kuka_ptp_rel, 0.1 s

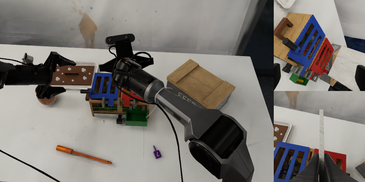R joints 42 106 -96 -45 47 56, 421 13 280, 81 12 -57, 20 -98 8, 6. L joints 8 84 -58 -63 52 -2, 375 215 235, 56 -58 -59, 44 -40 81, 99. Camera -152 -69 821, 63 5 -77, 8 -100 0

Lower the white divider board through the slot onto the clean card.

R: PTP_REL {A1 0.59, A2 0.89, A3 -1.17, A4 -0.42, A5 0.98, A6 1.17}
R: GRIP(0.0)
L: GRIP(99.5)
